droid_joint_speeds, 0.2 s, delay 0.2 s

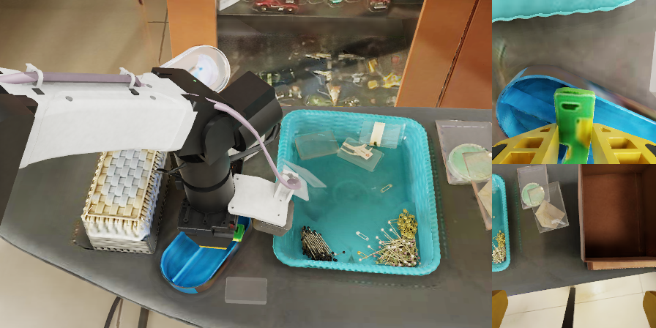R joints -13 77 98 -84 -6 -10, 275 -352 304, 48 1 -88, -1 -100 -1, 94. L joints -35 104 69 -49 1 53, 280 112 38, 7 -7 -99, -100 -4 -7, 20. Camera -124 -1 709, 60 12 -79, 18 -98 0

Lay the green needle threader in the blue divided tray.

[0.00, 0.00, 0.00, 0.00, 0.00, 0.00, 0.00, 0.00, -0.01, 0.00, 0.00, 0.00, 0.00, 0.84]
